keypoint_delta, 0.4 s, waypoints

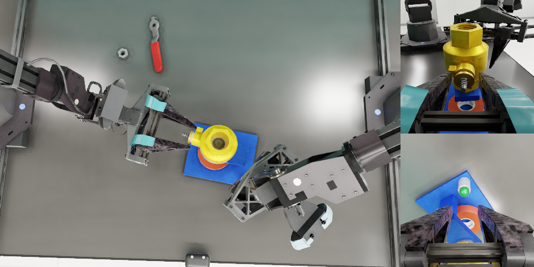R 109 723 36, -10 99 10, -69 0 -72, 34. L -15 671 116, 96 -2 -28, -28 0 -96, 36. Camera 811, 1 98 18, 100 -1 0

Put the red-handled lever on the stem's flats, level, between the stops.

R500500500497500497503500503 L468501509503504507499505498
